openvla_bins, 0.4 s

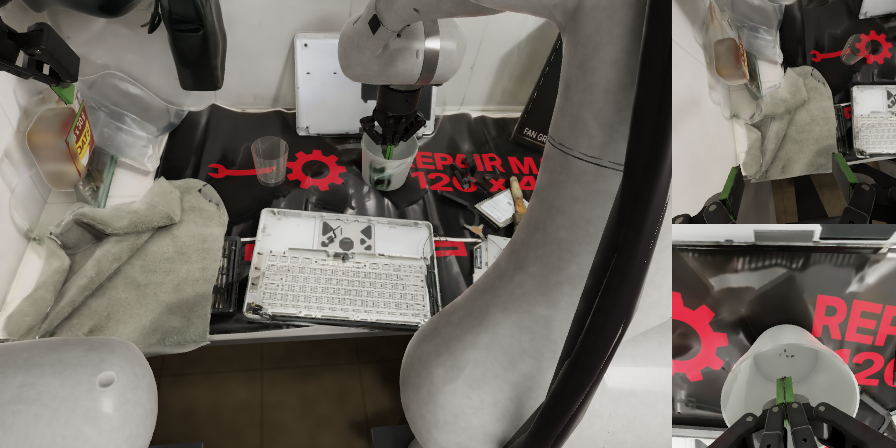R 103 -145 949, -7 65 75, 97 -13 21, 2. L -338 -141 516, -9 26 96, 99 -1 10, 87. Camera 694, 6 -65 -76

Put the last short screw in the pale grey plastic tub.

129 135 138 128 129 130 0 128 128 128 128 128 128 254
